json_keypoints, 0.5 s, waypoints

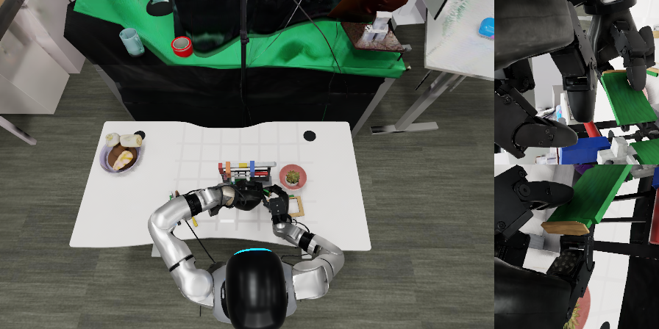R 320 -64 121, 56 80 -20, 82 -58 -1, 5, tips -8 82 124, 3 97 123, -44 50 62. L 328 -11 216, 87 -18 -45, 47 57 68, 12, tips -14 -78 124, -12 -99 123, -52 -47 58. Camera 1 3 1077, 42 -2 -91, -8 -100 -2
{"right": {"points": [252.0, -160.2, 145.9, 309.6, -57.1, 121.4, 329.8, -71.3, 121.3], "thumb": [-7.5, 82.4, 123.7], "index": [2.5, 96.7, 122.7], "middle": [-43.8, 50.5, 62.0]}, "left": {"points": [222.8, 10.8, 270.7, 334.9, -1.7, 226.8, 320.1, -19.7, 205.4], "thumb": [-13.7, -78.3, 123.6], "index": [-11.6, -98.8, 122.9], "middle": [-51.6, -47.5, 58.4]}}

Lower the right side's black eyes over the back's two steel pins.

{"right": {"points": [265.3, -160.8, 145.7, 325.2, -59.3, 121.0, 341.5, -70.9, 120.9], "thumb": [-7.5, 82.3, 123.8], "index": [2.5, 97.0, 122.8]}, "left": {"points": [222.9, 11.6, 270.1, 336.5, 0.1, 228.5, 318.9, -21.2, 203.3], "thumb": [-13.6, -79.1, 123.4], "index": [-11.3, -97.8, 122.6]}}
